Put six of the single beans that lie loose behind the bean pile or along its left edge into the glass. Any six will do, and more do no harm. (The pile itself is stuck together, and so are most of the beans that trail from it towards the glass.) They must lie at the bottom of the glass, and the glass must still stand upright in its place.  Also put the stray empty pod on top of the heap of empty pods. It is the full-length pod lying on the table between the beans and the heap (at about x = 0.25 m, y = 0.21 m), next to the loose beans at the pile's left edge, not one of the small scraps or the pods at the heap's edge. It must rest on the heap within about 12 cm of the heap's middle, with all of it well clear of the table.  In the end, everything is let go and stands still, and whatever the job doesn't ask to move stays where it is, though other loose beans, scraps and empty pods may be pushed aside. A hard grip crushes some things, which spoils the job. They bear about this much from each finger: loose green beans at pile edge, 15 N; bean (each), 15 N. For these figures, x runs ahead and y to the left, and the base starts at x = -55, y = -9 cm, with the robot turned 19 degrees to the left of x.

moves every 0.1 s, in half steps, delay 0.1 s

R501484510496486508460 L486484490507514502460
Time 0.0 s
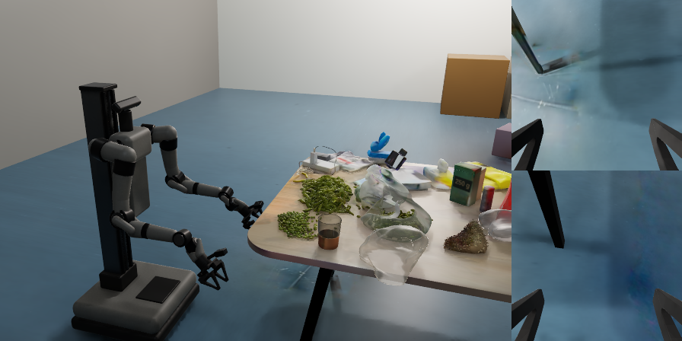C520 R463768640567565464470479407089e354715685 L504772776573567490468521407089e391716802

R500470521494472514460 L474464479514530506460
R503446522490464514460 L466448473517538507460
R502436520488466514467 L460448479519536507478
R500440525488466516483 L459444475519536507494
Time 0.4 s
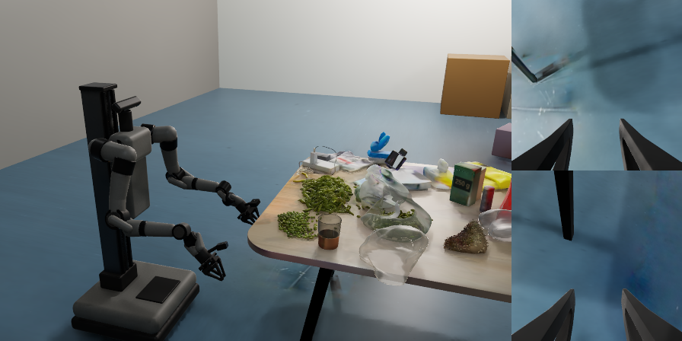C520 R463761644567570474490473404031e351712678 L498765770568571482450526418035e391713810

R500442527488466516500 L458444474519536507500
R499438523488466516500 L463440476518536505500
R501438523488466516500 L465436476518536505500
R501438523488466516500 L463438476518534505500
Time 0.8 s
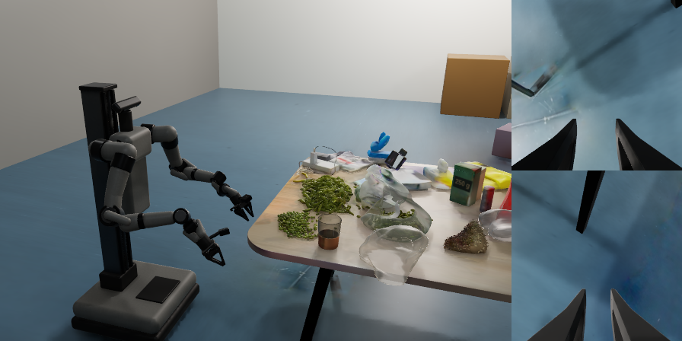C520 R463749651563576485517468407019e351703666 L489754764557578474429531437032e394705822

R499438523488466516500 L464436474518534505500
R501436523488466514500 L464436474518536505500
R500436521488466514500 L467434475518536505500
R500436521488466516500 L467434477520534504500
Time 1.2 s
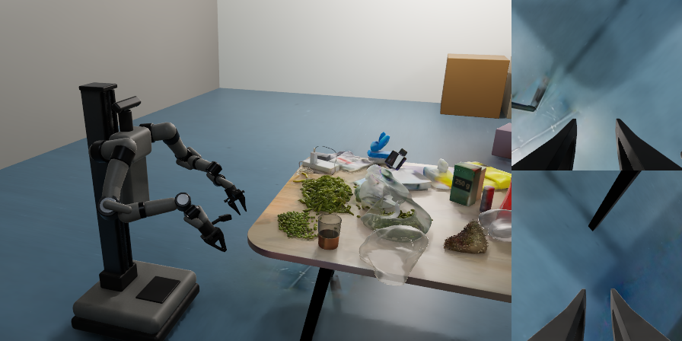C520 R464737658557582495543465417019e353689656 L479743757545584470414533462032e401692830

R500434521488468516500 L467432475518534503500
R505430523488466514500 L466430473518536503500
R504430526488466514500 L468430472518536503500
R504432526490466514500 L467428471518534503500
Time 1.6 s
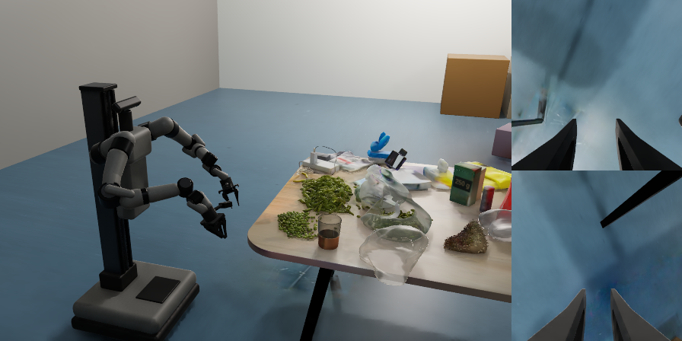C520 R463725664547589502566466433019e358673651 L470732751533590471406531490032e409675833

R505432523490466514500 L469428470515534501500e530404490
R502436520488466514500 L466428467515536501500e525404486
R503436522488466514500 L469426468516536503500
R504436524490466516500 L471428467516536503500
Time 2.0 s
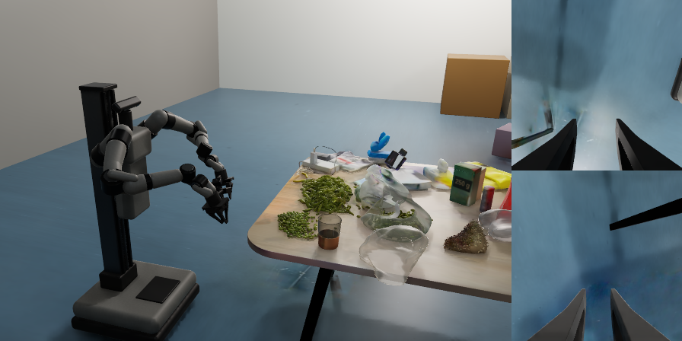C520 R464712671536593506584471454019e362659649 L461720745521594475405526518032e415658831

R504436524490468516500 L468432464516536503500
R504436532490466514500 L464434459516538503500
R503438537490464516500 L462432460516538503500
R502440533490464516500 L462434462516536503500e507432468
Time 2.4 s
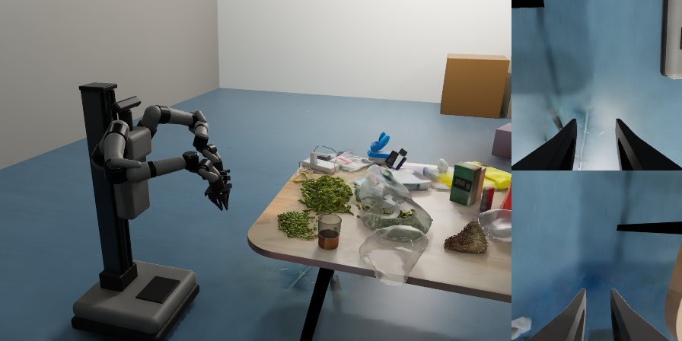C520 R464700676523597506595479478019e366649651 L453708740511598482412518543032e417644827

R503440530490466516500 L461436462516538503500e505436465
R502440533490466516500 L458432461516538503500
R502440533490464516500e528442529 L458434461516538505500
R502444531490464516500e527440531 L461442464516538505500
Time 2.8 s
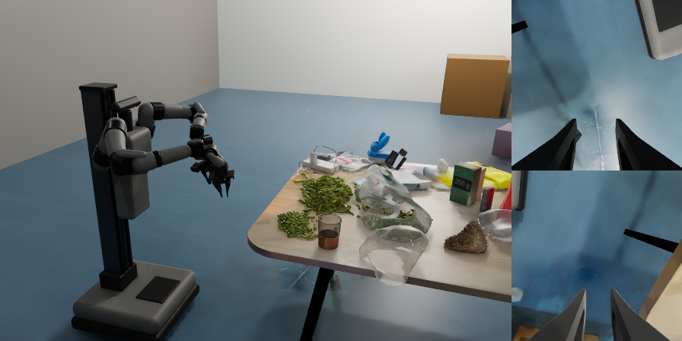C520 R464688682510599503599490503019e371642655 L445696733503600492426508566032e418633820

R500444527490466516500 L464446467514536506500
R502466520497480509500 L477468480509522503500e496464474
R502490512501494504500e507488508 L493488490502508499500e494472487
Re499490504 L501496496
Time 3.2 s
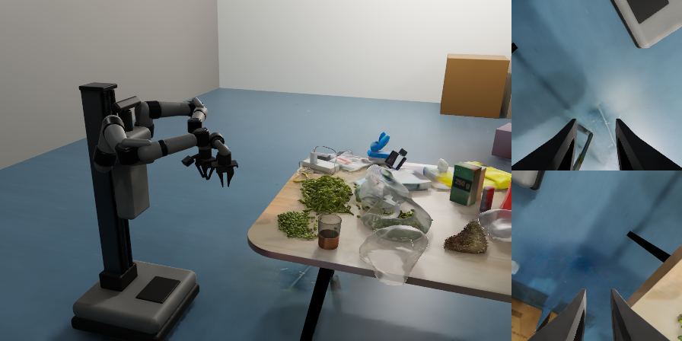C520 R464680686502600499598498521019e376634659 L440688729498600500439499579032e419627815

L501496496
L499498496
L498498494
L501498496
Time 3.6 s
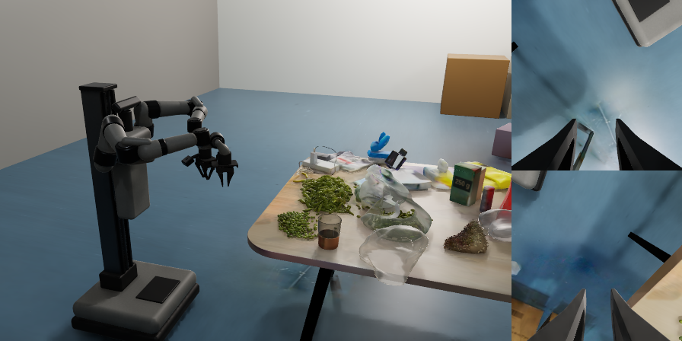C520 R464680686501600499598499521019e376633659 L440687729499600500439499580032e418626815

hold
hold
B505500500
B510500500
B515500500
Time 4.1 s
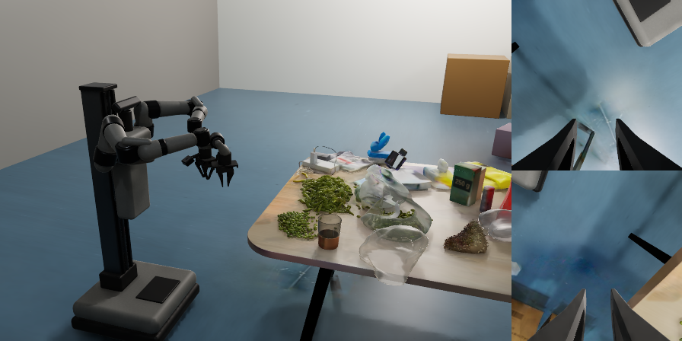C520 R464680686501600499598499521019e376633659 L440687728499600500440500580032e419626815

B518500500
B519500500
B519500500
B519500500
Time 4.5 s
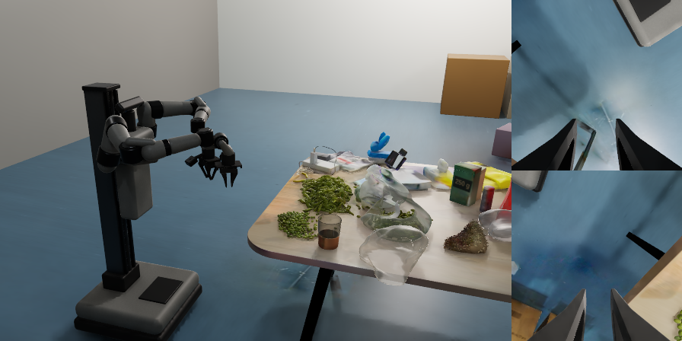C520 R468680685501600499598499521019e380633658 L444687727499600500440500580032e423626813

B519500500
B519500500
B519500500
B519500500
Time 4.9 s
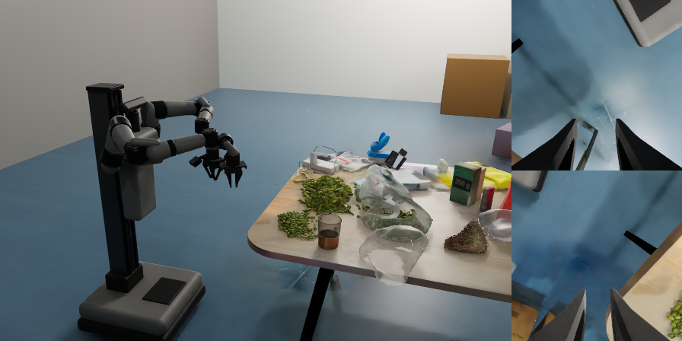C520 R473680683501600499598499521019e385633657 L449687725499600500440500580032e427626812

B519500500
B518500500
B518500500
B518500500
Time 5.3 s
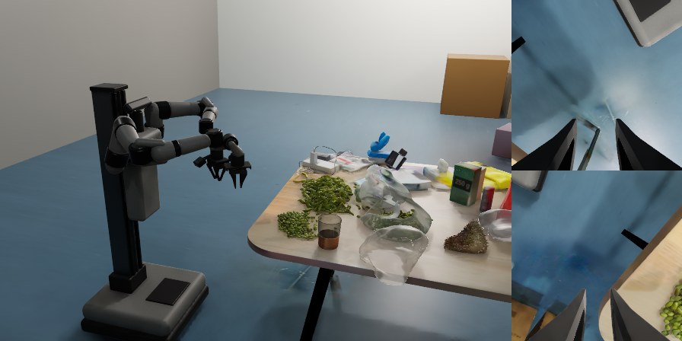C520 R478680682501600499598499521019e390633655 L454687724499600500440500580032e432626810

B519500500
B519500500
B519500500
B519500500
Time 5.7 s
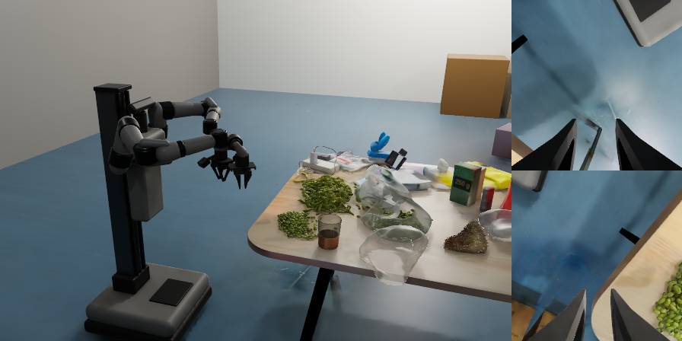C520 R483680680501600499598499521019e394633654 L458687722499600500440500580032e437626809

B519500500
B519500500
B519500500
B519500500
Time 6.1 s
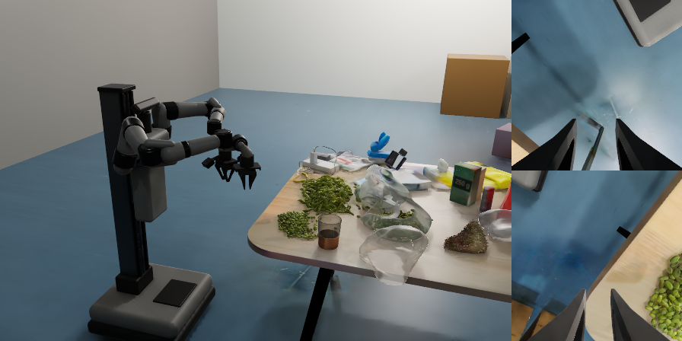C520 R487680679501600499598499521019e399633652 L463687721499600500440500580032e442626807

B519500500
B519500500
B519500500
B519500500
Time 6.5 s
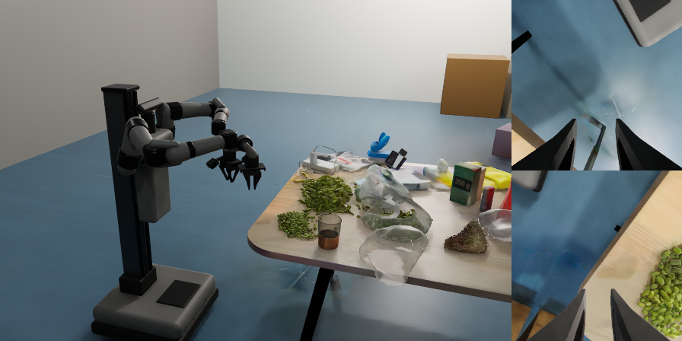C520 R492680677501600499598499521019e404633651 L468687719499600500440500580032e446626806

B518500500
B518500500
B518500500
B519500500
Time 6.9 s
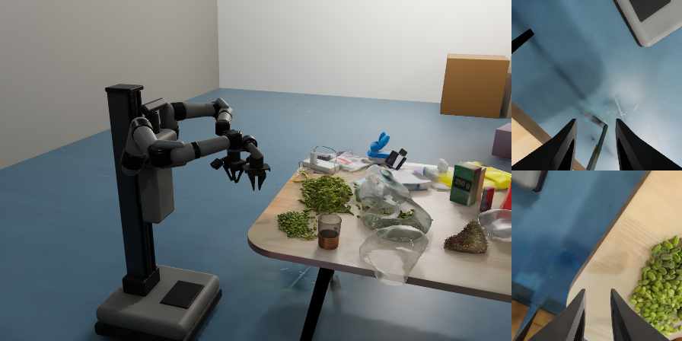C520 R497680676501600499598499521019e409633649 L473687718499600500440500580032e451626804

B519500500
B519500500
B519500500
B519500500
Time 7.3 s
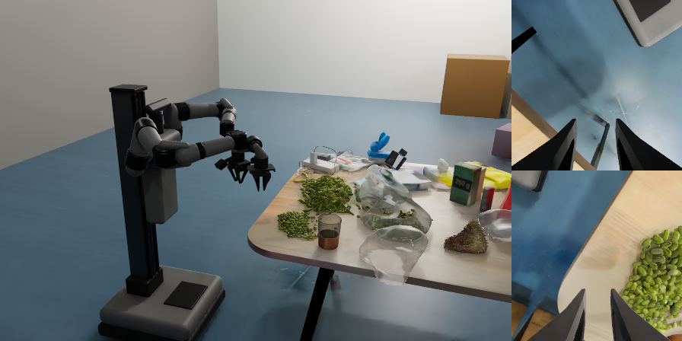C520 R501680674501600499598499521019e413633648 L477687716499600500440500580032e456626803

B519500500
B519500500
B519500500
B519500500
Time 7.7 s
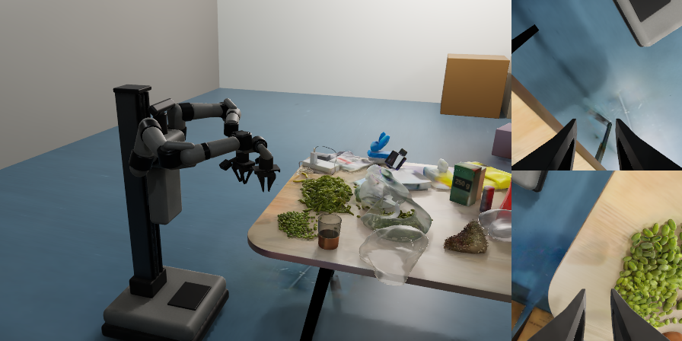C520 R506680673501600499598499521019e418633646 L482687715499600500440500580032e460626801

B519500500
B519500500
B519500500
B518500500
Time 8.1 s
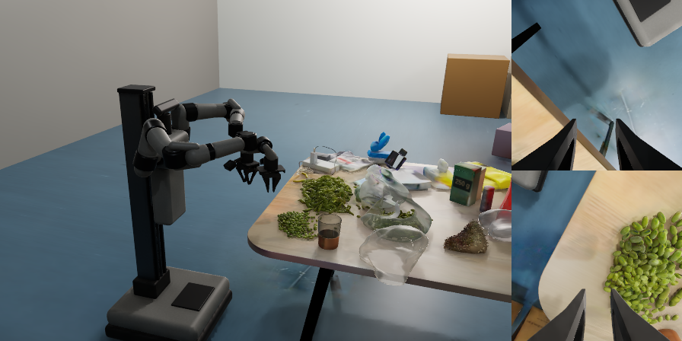C520 R511680671501600499598499521019e423633644 L487687713499600500440500580032e465626800

B518500500
B518500500
B519500500
B519500500
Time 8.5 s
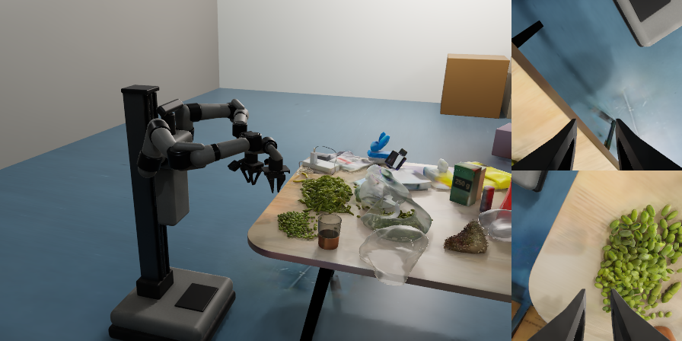C520 R516680670501600499598499521019e427633643 L491687712499600500440500580032e470626798

B519500500
B519500500
B519500500
B519500500
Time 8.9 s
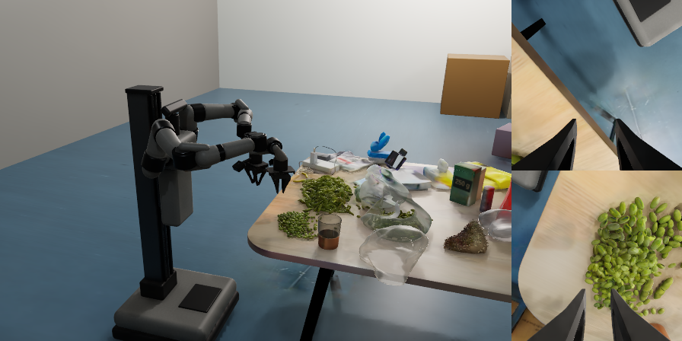C520 R520680668501600499598499521019e432633641 L496687710499600500440500580032e475626797

B519500500
B519500500
B519500500
B519500500
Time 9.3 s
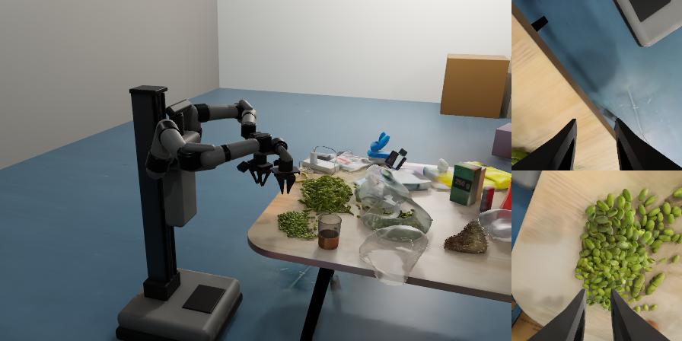C520 R525680667501600499598499521019e437633640 L501687709499600500440500580032e479626795

B519500500
B519500500
B519500500
B518500500
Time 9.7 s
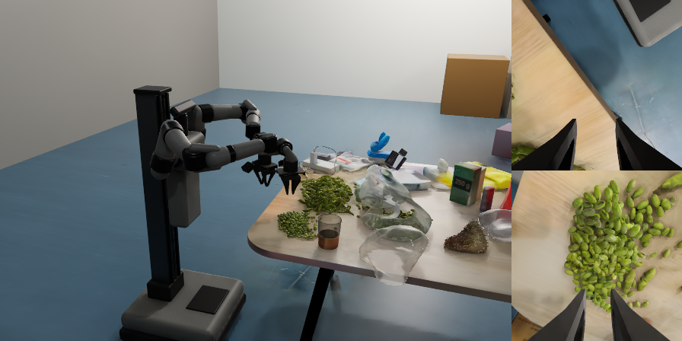C520 R530680665501600499598499521019e442633638 L506687707499600500440500580032e484626794

B518500500
B518500500
B519500500
B519500500
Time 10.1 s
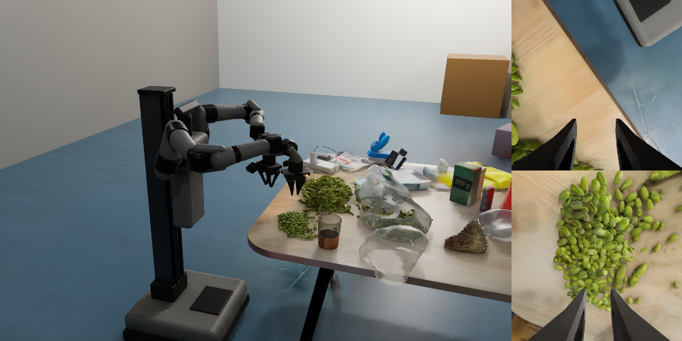C520 R534680664501600499598499521019e446633637 L510687706499600500440500580032e488626792

B519500500
B519500500
B519500500
B519500500
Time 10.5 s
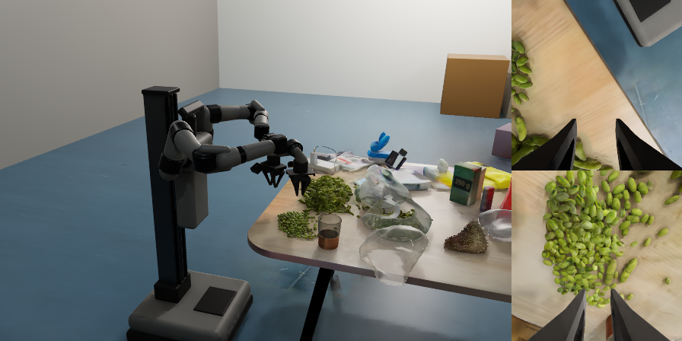C520 R539680662501600499598499521019e451633635 L515687704499600500440500580032e494626791

B519500500
B519500500
B519500500
B519500500
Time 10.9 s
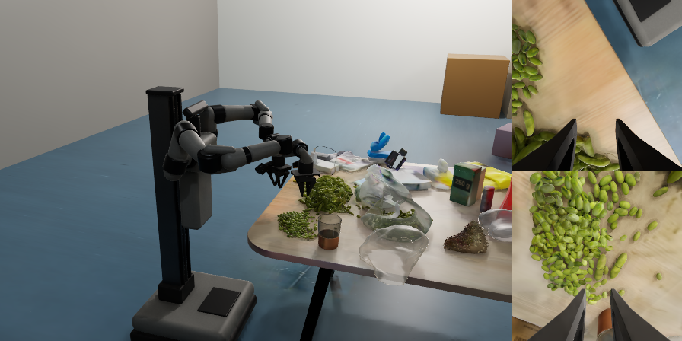C520 R544680661501600499598499521019e456633634 L520687703499600500440500580032e498626789

B519500500
B519500500
B519500500
B518500500
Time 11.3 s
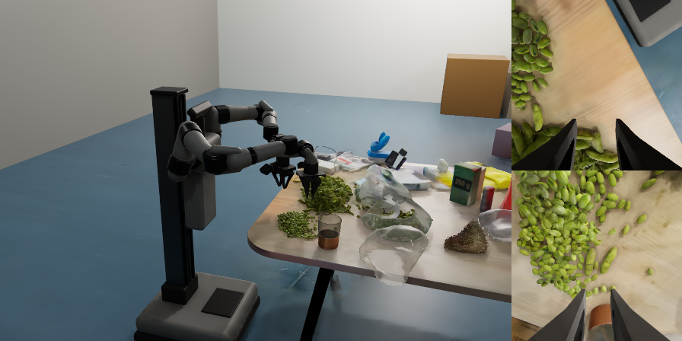C520 R549680659501600499598499521019e461633632 L525687701499600500440500580032e503626788

B518500500
B518500500
B519500500
B519500500
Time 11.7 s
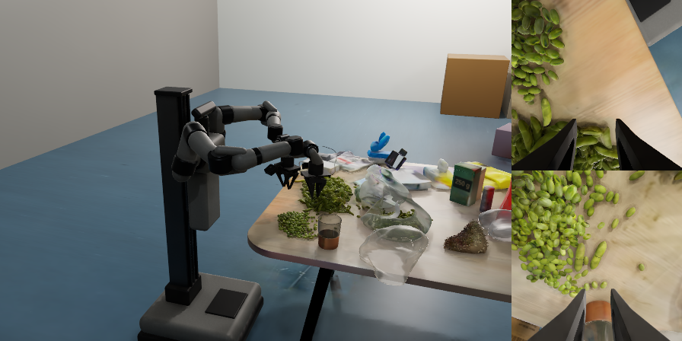C520 R553680658501600499598499521019e465633631 L529687700499600500440500580032e508626786

B519500500
B519500500
B519500500
B519500500
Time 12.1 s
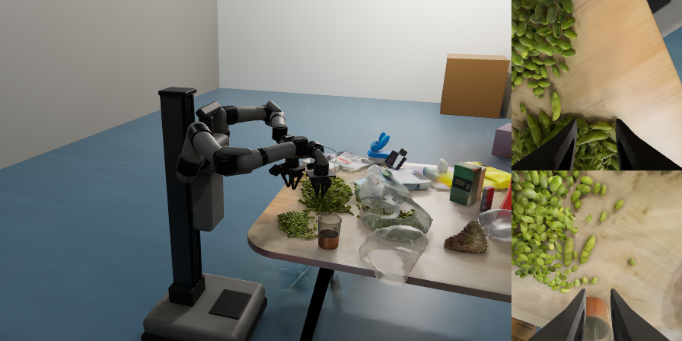C520 R558680656501600499598499521019e470633629 L534687698499600500440500580032e512626785

B519500500
B519500500
B519500500
B519500500
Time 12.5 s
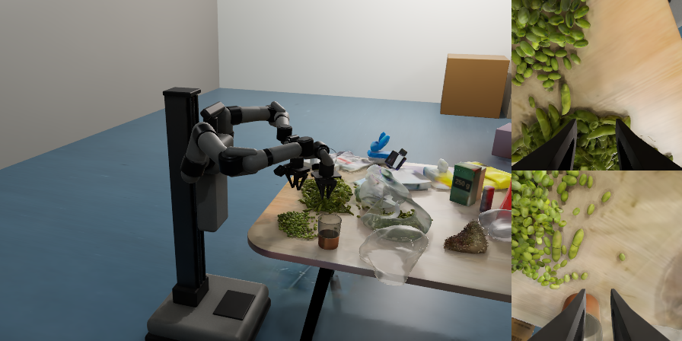C520 R563680655501600499598499521019e475633628 L539687697499600500440500580032e517626783

B519500500
B519500500
B518500500
B518500500
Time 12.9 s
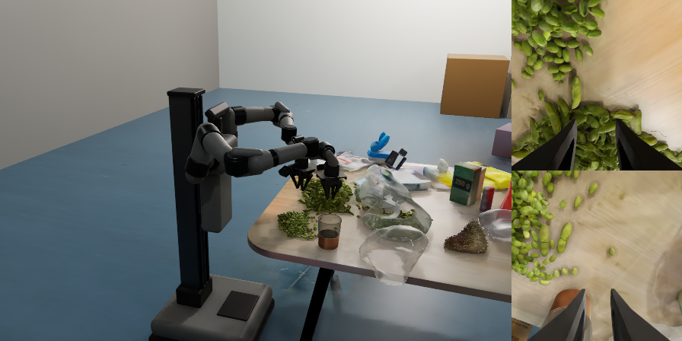C520 R568680653501600499598499521019e479633626 L544687695499600500440500580032e522626782

B513500500
B509500500
hold
hold
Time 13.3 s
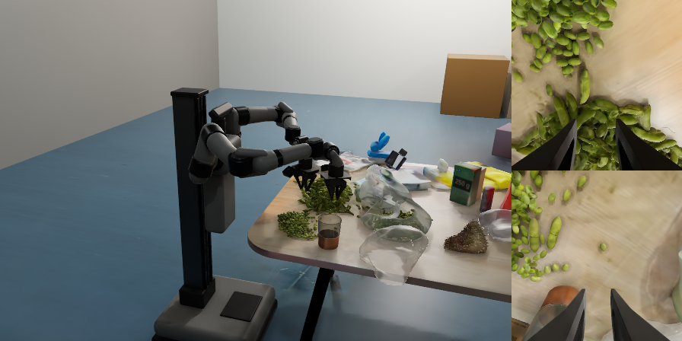C520 R571680652501600499598499521019e483633625 L547687694499600500440500580032e525626780

hold
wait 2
L509524495500502500500
L520548491500504500500
L519568494501504502500
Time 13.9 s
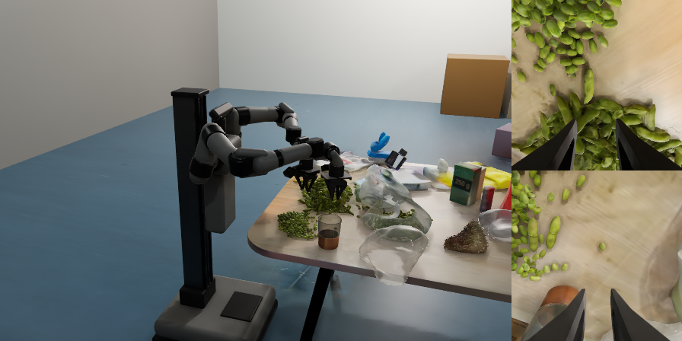C520 R571680652501600499598499521019e483633625 L549689693500600499441501581032e526627780

L511568496501504504500e510518484
L507554496e506508486
L505528496
L503518495499502498500
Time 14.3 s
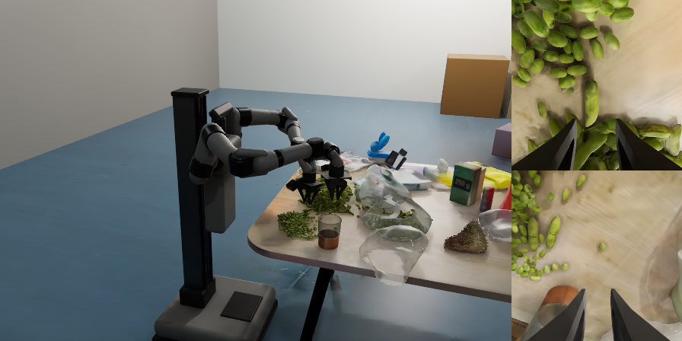C520 R571680652501600499598499521019e483633625 L551702693498600501442498582032e528631777

L501526497
L501528502
L501526502
L503522501
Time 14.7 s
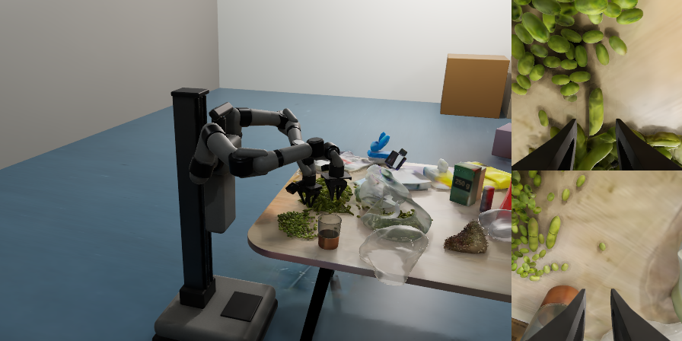C520 R571680652501600499598499521019e483633625 L551705692499600500443499582032e529632776

L503518501500502500500
L501518502
L501520502
L503518501
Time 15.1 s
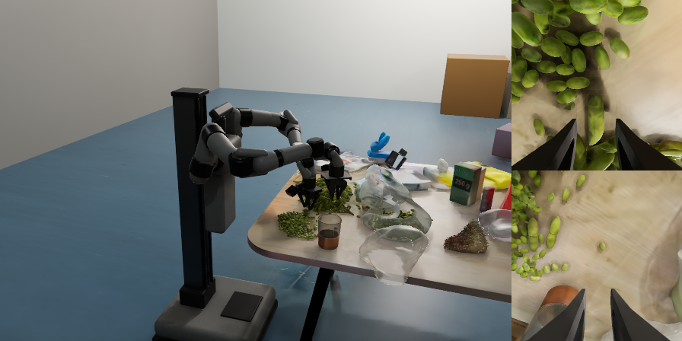C520 R571680652501600499598499521019e483633625 L551708692499600500444499583032e529633776

L502512499
L502506499
L500504500
L501504502
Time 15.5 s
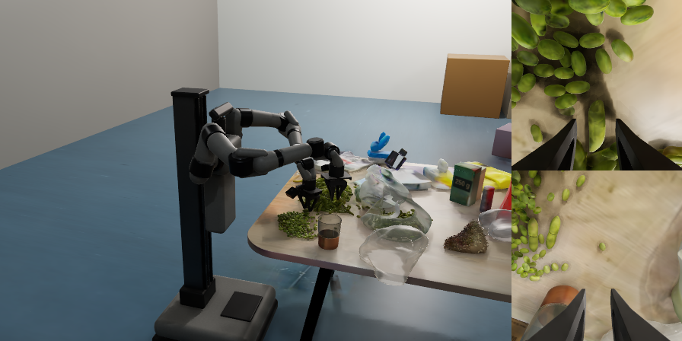C520 R571680652501600499598499521019e483633625 L551710692499600500444499583032e530634776

L501504502
L501504502
hold
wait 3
L501500502500500500477
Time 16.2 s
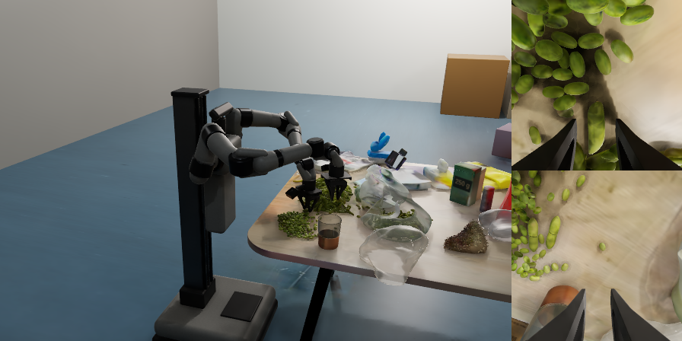C520 R571680652501600499598499521019e483633625 L551710692499600500444499583032e530635776

L503500501500500500477
L500500500500500500489
hold
hold
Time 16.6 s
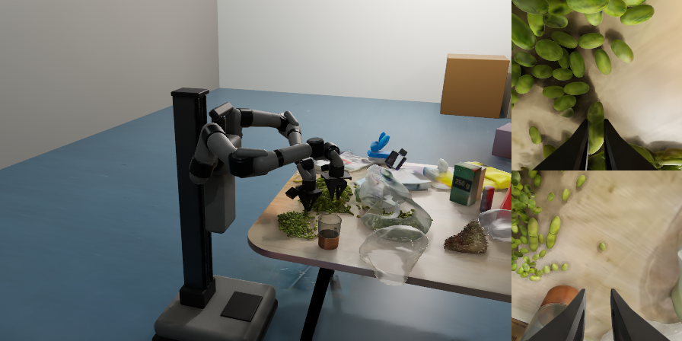C520 R571680652501600499598499521019e483633625 L551710692499600500444499583012e530634776

hold
L500466500
L500430500
L513402515
L529394531
L520440529
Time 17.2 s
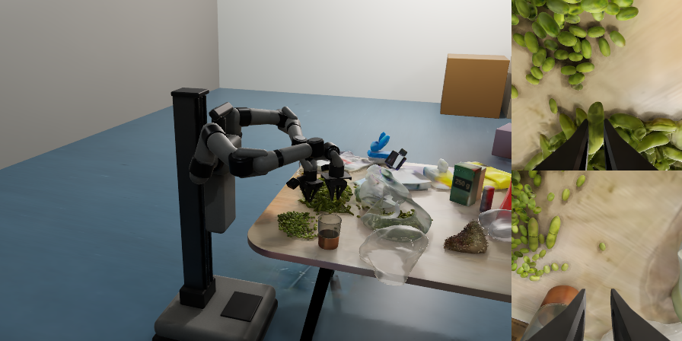C520 R571680652501600499598499521019e483633625 L553697692499600499445500584012e528630778

L505482515
L494502506
L493502504
L492502502
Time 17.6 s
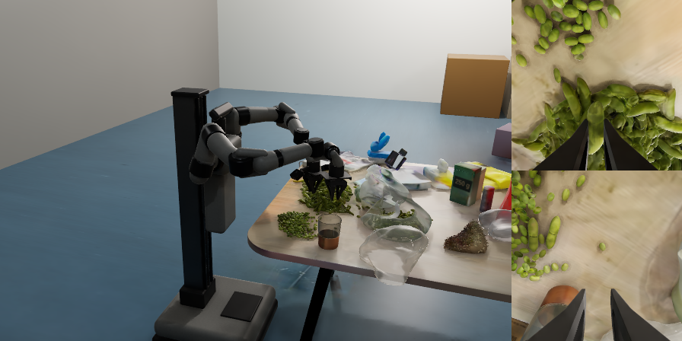C520 R571680652501600499598499521019e483633625 L556691695501600499444502583012e526626780

L492502502
L497500503
hold
hold
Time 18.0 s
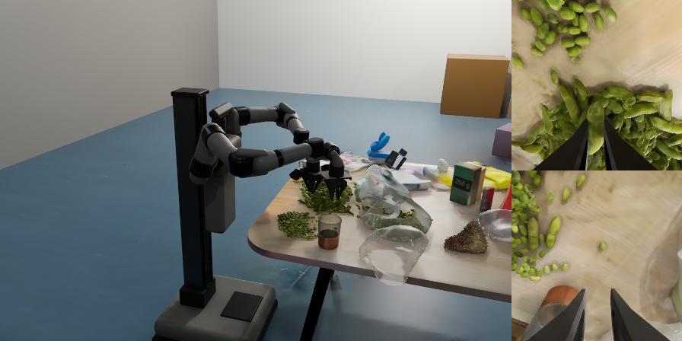C520 R571680652501600499598499521019e483633625 L555691695500600500444500583012e526626780

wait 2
L513488515500498500500
L526474529500494500500
L546478546499490498500
L558490555501490497500
